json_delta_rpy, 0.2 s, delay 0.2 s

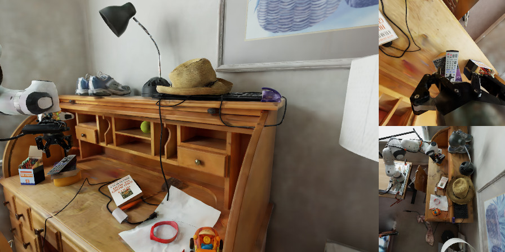R 509 341 151, 6 8 -99, -75 66 1, 74. Camera 238 -663 464, 77 61 -20, 62 -79 0

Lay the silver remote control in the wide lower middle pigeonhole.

{"arm": {"position": {"x": 0.3, "y": 1.2, "z": -5.5}, "rotation": {"roll": 0.1, "pitch": 0.1, "yaw": 0.2}}}
